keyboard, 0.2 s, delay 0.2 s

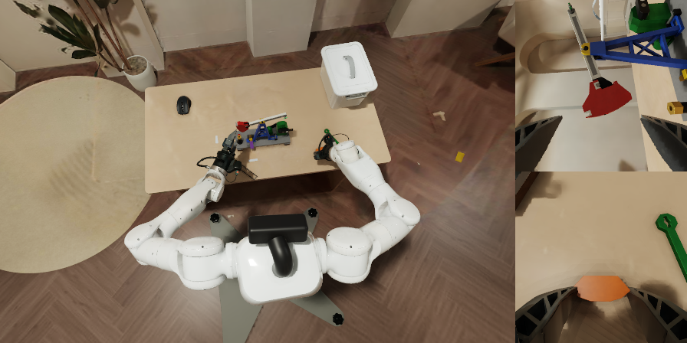R 302 1266 553, -21 87 44, 92 2 40, 57. L -106 1096 544, 37 2 93, -5 100 0, 85. Camera 1280, 0 94 33, 100 0 0

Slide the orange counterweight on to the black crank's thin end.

R> d1 r7 x41
